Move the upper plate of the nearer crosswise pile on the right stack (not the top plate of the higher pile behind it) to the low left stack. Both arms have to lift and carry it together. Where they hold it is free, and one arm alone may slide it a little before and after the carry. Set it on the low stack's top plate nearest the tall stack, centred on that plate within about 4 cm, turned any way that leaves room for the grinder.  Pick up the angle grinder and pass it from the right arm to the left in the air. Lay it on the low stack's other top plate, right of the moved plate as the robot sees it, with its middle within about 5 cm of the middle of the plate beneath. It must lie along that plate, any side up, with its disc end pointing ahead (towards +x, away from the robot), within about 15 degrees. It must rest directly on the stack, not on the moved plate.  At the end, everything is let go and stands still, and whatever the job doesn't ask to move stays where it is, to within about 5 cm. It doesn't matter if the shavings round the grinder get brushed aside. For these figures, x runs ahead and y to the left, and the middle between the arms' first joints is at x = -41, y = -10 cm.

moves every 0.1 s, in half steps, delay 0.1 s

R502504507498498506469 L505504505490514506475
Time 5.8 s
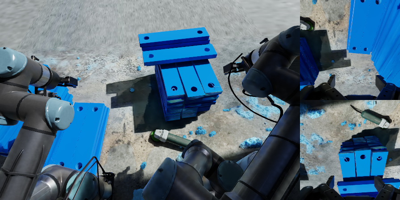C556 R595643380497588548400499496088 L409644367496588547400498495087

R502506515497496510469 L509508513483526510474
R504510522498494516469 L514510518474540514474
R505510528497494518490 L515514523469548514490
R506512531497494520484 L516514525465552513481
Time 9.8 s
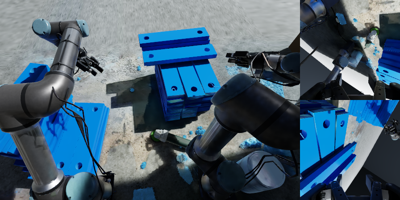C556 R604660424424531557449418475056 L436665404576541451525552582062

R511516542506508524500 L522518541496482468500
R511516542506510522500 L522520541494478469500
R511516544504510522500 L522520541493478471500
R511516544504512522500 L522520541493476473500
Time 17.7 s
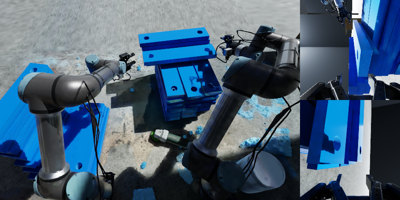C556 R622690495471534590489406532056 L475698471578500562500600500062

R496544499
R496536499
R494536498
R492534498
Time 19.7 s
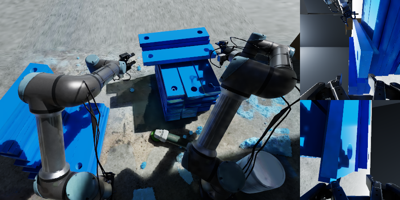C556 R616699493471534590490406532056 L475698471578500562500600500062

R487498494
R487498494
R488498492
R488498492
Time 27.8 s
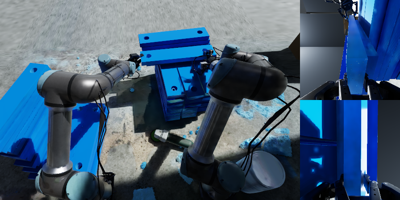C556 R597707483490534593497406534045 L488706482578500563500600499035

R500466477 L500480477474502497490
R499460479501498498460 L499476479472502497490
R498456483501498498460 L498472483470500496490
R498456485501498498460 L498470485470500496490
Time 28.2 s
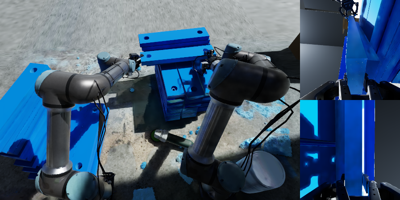C556 R597704481490535593497406534040 L488705479578506562501599489035

R497454487501500498461 L497466487470500496490
R499454489500500500463 L497464489472500497490
R499452489500500500464 L497464489472500497490
R498452491500500500464 L496464491472500497490
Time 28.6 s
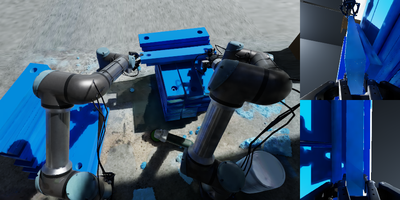C556 R596700479489535593496406535036 L488703477578513561503597476035

R490460489502498501465 L490470483478500498490
R483470487 L482476476484498498490
R477478486 L475482470492498498490
R472486482501496498490 L470486465496496499490
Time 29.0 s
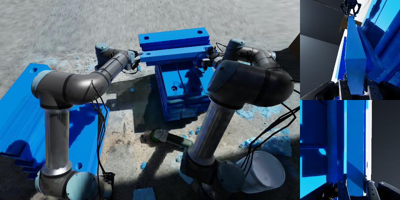C556 R595695477489535593496406535035 L487700476579518559504594467035

R468490481 L467490462
R468492481501496498490 L465490462500496500490
R468494481 L467490462
R468494481502496501490 L467490462500494500490
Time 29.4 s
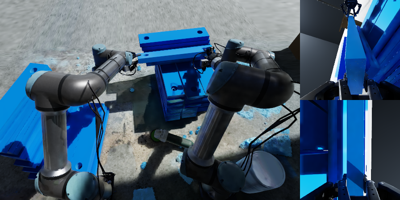C556 R592694475488535593496406535035 L483699472578519560504594465035

R468494481502494501490 L467490462
R468494481 L465490462
R466494480 L465492462500494500490
R466494480501494498490 L465492462
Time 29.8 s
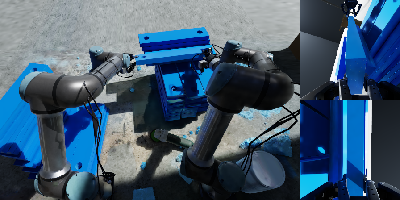C556 R588694473486535593495406535035 L480699467577519561505594465035

R466494480 L465492462
R468494481 L464492463502496499490
R466494480501496498490 L465492462502496499490
R468494481502496501490 L465492462502494499490
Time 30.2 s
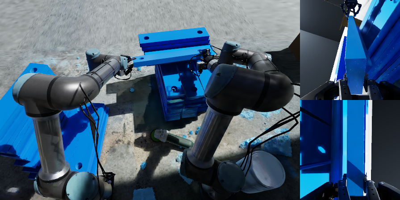C556 R584694470484535592494406535035 L476699463575519563505594465035

R468494481502496501490 L467490462
R468494481502494501490 L465490462
R466494480 L465490462500494500490
R466494480 L465492462
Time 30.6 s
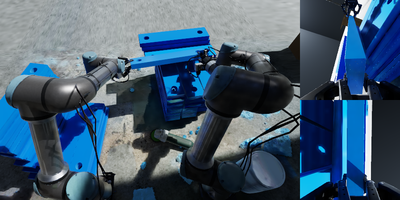C556 R580694468483535592494406534035 L472698458574518564506594466035

R466494480501496498490 L465492462
R466494480501496498490 L465492462500494500490
R468494481501496498490 L467494462
R468494481501494498490 L467494462
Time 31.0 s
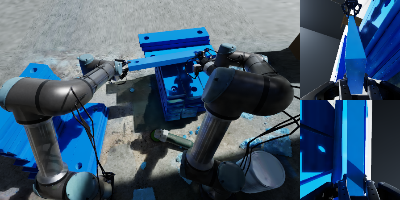C556 R576694465481535592493406534035 L468698454573519566507594466035

R466494480 L465494462502496501490
R466494480 L465492462502496501490
R466494479502496501490 L465492460502494501490
R466494480502496501490 L467492462
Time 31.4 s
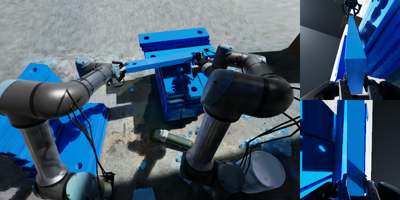C556 R572693463479535591492406534035 L464698449572519567507594466035

R468494481 L467492462
R466494480502496501490 L467492462500494500490
R466494480502494501490 L465494462
R466494480 L465494460
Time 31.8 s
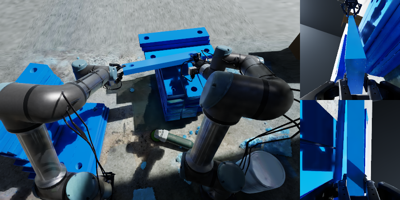C556 R568693460478535591492406534035 L460698445571519568508594466035

R466494480 L465494460500496500490
R466494480501494498490 L465494460500496500490
R466494480 L467494460502494501490
R466494480 L467494460
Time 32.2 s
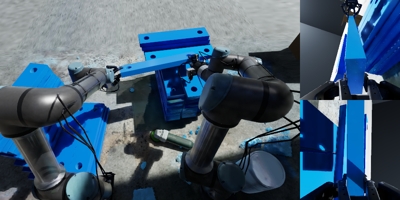C556 R564693458476535591491406534035 L457697441569519569509594466035

R466494480501496498490 L467494460
R466496480500496500490 L465494462502494501490
R466496480502494501490 L465494462
R466496480 L465494460
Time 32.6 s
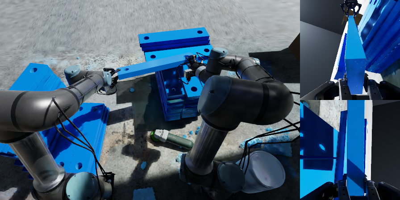C556 R559693455474535590490406534035 L453697436568519571509594466035

R466496480 L465494460501494498490
R466494480502496501490 L467494462
R466494480500496500490 L467494462
R465496482500494500490 L467494462500494500490
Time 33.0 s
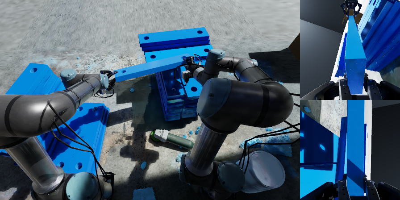C556 R555693453472535590490406533035 L449697431567519572510594467035

R465496482 L467494460
R465496482 L465496460
R463496482501494498490 L465496460502494501490
R463496482 L465496460
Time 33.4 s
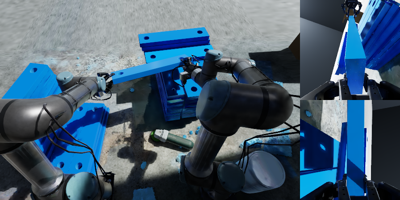C556 R551693450470535589490406533035 L445697427565519573511594467035

R465496482502494499490 L467496460502494501490
R465496484 L467496460500494500490
R465498484502494501490 L467496462500494500490
R465498484 L465496462500494500490
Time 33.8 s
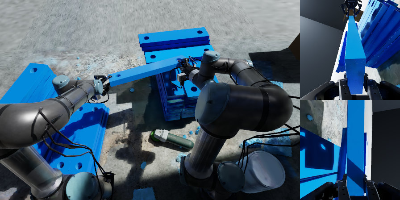C556 R547693448469535588488406533035 L441697422564519575511594467035

R462498486500494500490 L465496462500494500490
R462498486500494500490 L465498460500494500490
R462496486500494500490 L465498460502494501490
R464498486 L467498460502494501490
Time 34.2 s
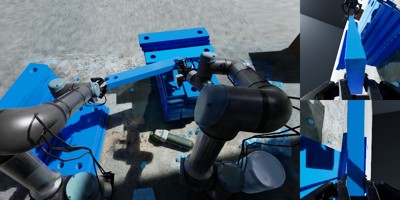C556 R542693446466535587488406533035 L437697418562519576512594467035

R464498486502494499490 L467498460502494501490
R464498486502494499490 L467498460502494501490
R462498488502494499490 L467498460500492500490
R462498488502494501490 L467500460500492500490
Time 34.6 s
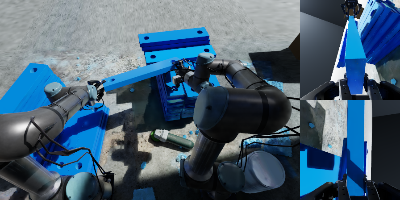C556 R537693444464535587487406532035 L434697414560519578513594468035

R462498488500494500490 L465500460500492500490
R460500487500494500490 L465500462500492500490
R462500488500494500490 L467500462500494500490
R461500490500494500490 L467500462500494500490
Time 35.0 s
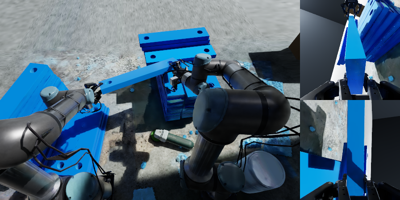C556 R533693443462535586486406532035 L430697409557519580514594468035

R461500490502492501490 L467500462502492501490
R459500489502492501490 L467500460502492501490
R459502491502492501490 L465502460502492501490
R459502491500492500490 L465502460500492500490
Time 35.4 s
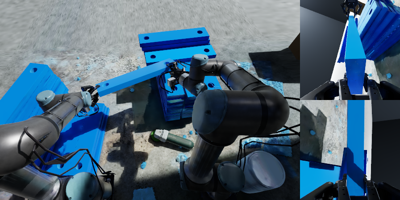C556 R529693441460535585485406532035 L426697405556519581515594468035

R457502490500492500490 L465502460500492500490
R459502491501492498490 L467502460500492500490
R458502493501492498490 L467502460500492500490
R458502493502492499490 L467502460502492501490
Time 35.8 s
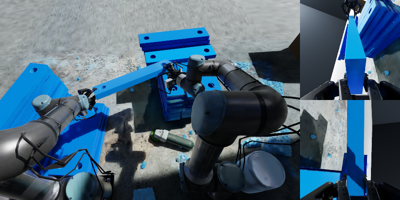C556 R523694440456535583484406531035 L422698400553519583516594469035

R456504494502492501490 L467502460502492501490
R456504494502492501490 L467502460502492501490
R456504494502492501490 L467502462502492501490
R456504494500492500490 L467502460500492500490
